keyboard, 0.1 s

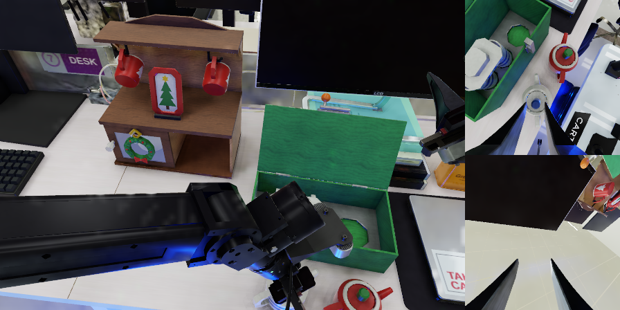R 280 220 356, -31 -20 93, -90 38 -22, 46. L 94 503 217, 44 88 16, 35 -1 -94, 30. Camera 607, 0 72 69, 100 0 0

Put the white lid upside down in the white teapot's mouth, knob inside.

L> f5
